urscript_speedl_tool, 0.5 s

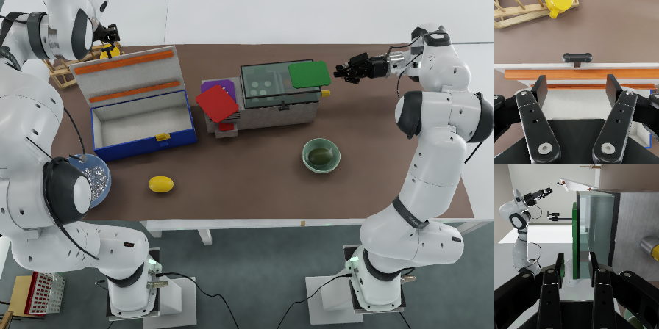R 322 967 845, -99 1 -13, 1 100 0, 31. L -446 815 811, -10 92 39, 97 0 24, 66. Camera 1163, 0 90 44, 100 0 0

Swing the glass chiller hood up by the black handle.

speedl(in_tool([0.000, 0.000, 0.059, 0.00, -0.02, -0.01]), a=5) # right
rq_move(163) # right
speedl(in_tool([-0.051, 0.089, -0.002, 0.00, 0.03, 0.03]), a=5) # left
rq_move(62) # left
